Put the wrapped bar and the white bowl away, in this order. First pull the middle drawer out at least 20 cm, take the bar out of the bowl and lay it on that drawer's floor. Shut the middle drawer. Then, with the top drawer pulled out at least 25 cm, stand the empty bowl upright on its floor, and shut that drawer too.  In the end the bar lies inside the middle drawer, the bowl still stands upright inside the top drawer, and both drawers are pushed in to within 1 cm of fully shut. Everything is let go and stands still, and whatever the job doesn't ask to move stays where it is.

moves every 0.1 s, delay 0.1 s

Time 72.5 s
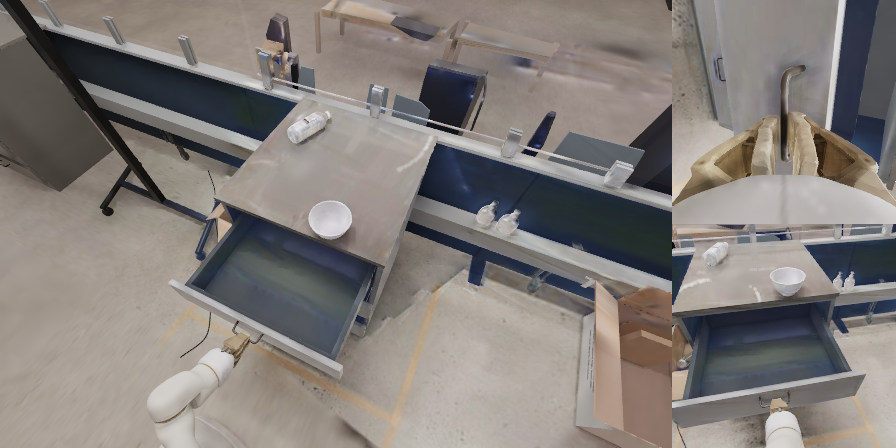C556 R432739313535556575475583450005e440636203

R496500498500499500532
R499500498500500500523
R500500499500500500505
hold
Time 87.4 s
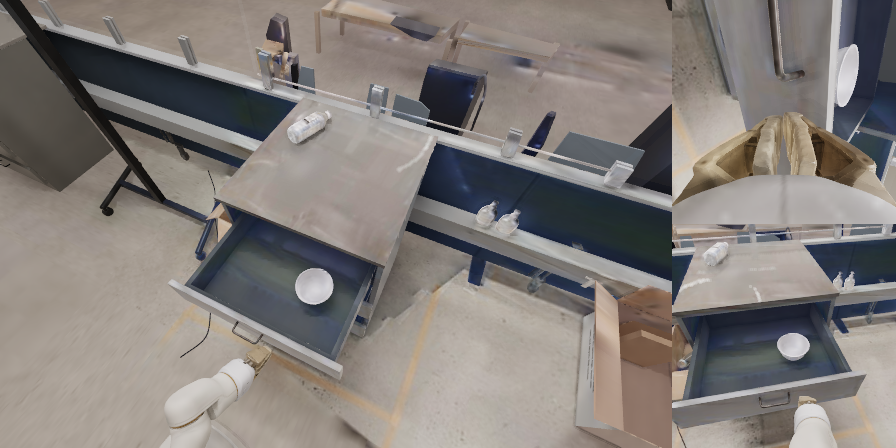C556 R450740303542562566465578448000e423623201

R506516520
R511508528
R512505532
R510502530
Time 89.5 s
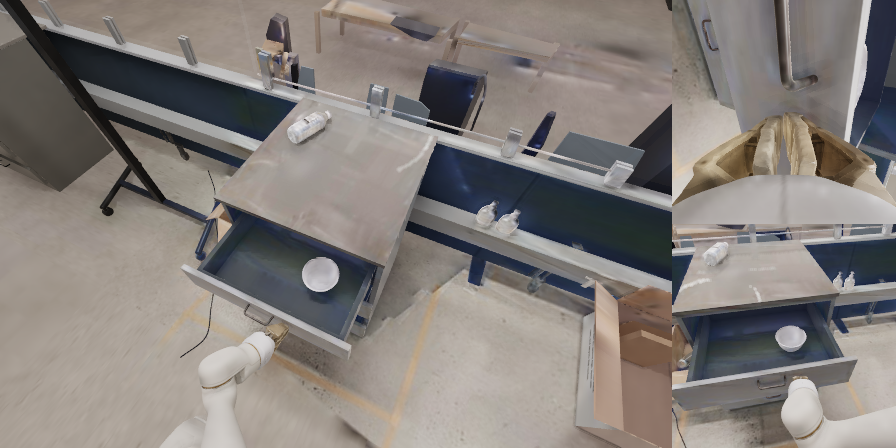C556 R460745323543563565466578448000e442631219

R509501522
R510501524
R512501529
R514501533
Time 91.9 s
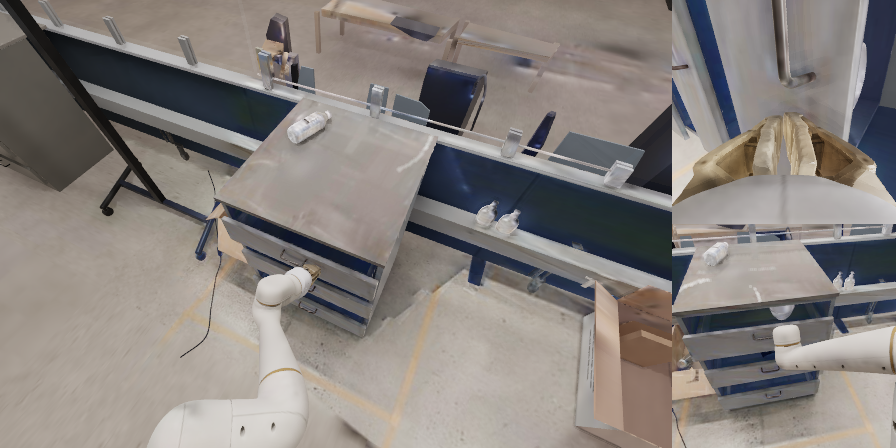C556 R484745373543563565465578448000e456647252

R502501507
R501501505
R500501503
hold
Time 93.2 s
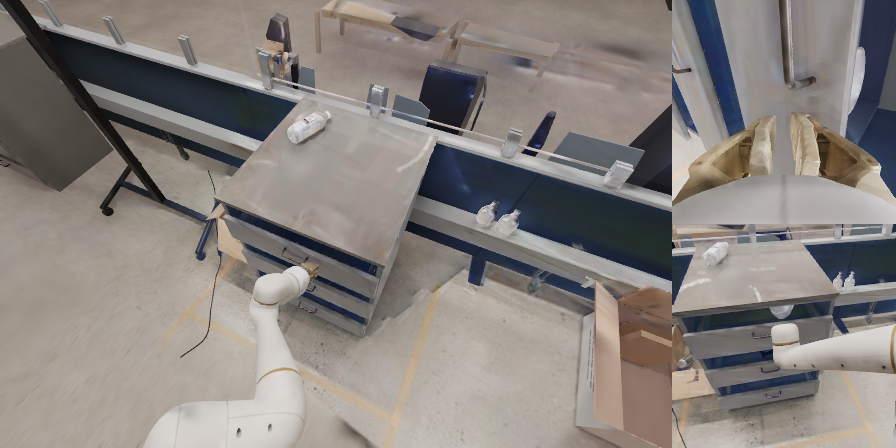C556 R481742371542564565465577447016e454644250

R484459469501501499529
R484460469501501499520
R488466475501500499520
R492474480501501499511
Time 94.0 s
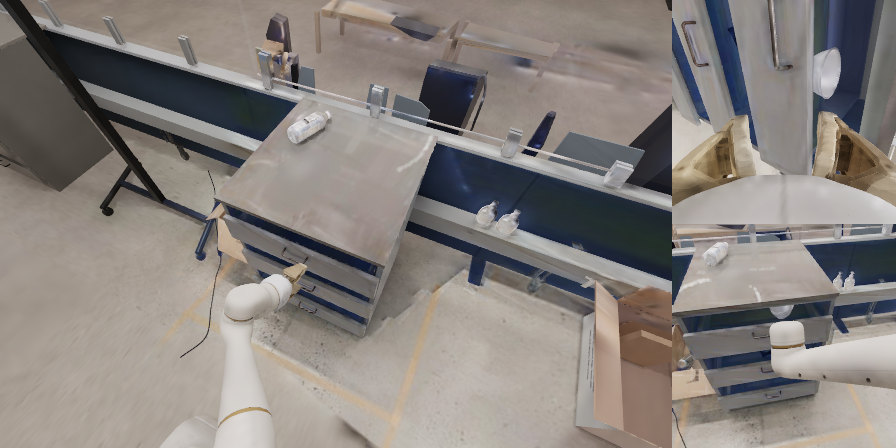C556 R472724357543562565466578448060e446632232

R501499498
hold
hold
hold
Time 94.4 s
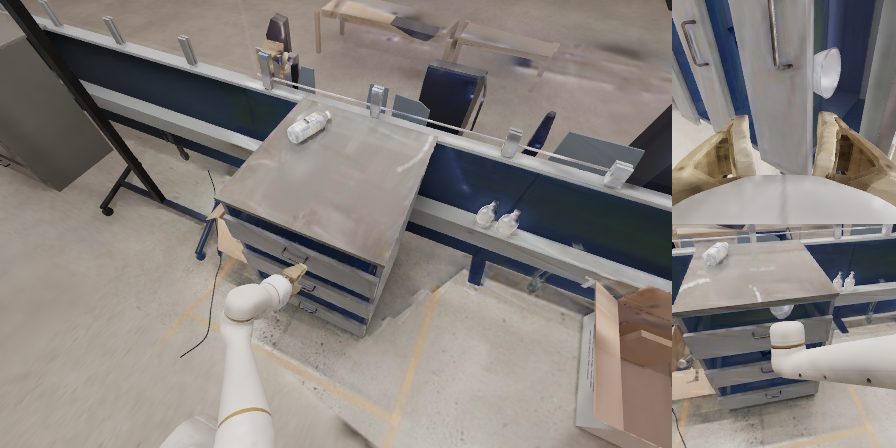C556 R472724356543562565466578448060e446632231

hold
hold
hold
hold
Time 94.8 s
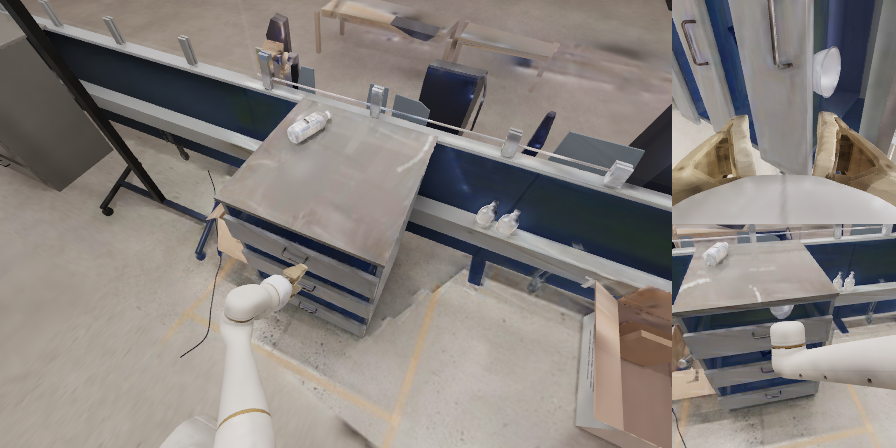C556 R472724356543562565466578448060e446632231

hold
hold
hold
hold
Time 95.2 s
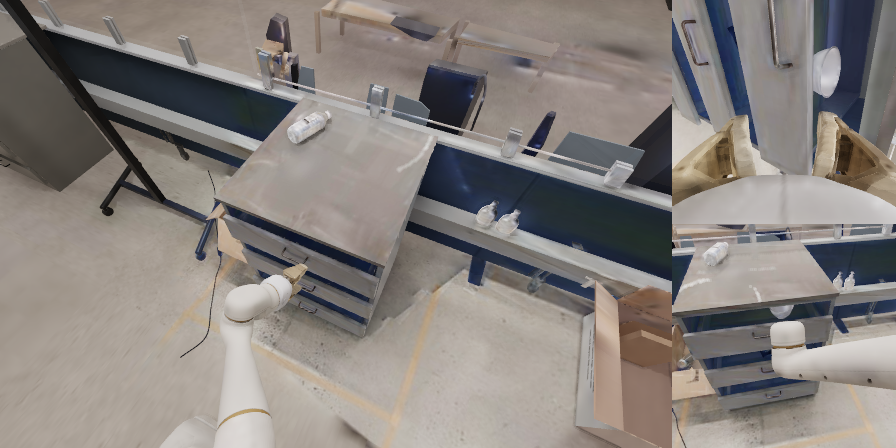C556 R472724356543562565466578448060e446632231

done
